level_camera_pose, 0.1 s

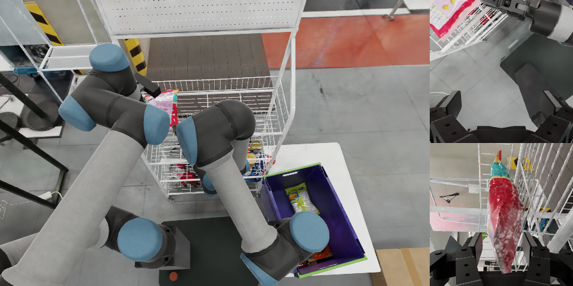R -171 898 539, -56 9 82, 10 99 -4, 44. L -241 670 416, 0 100 -2, 78 -1 -62, 85. Camera 985, -1 88 47, 100 1 0
R457725385444509582510599496044 L440668354500600498578499438085

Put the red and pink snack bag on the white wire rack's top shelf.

R461723378444509582511599496044
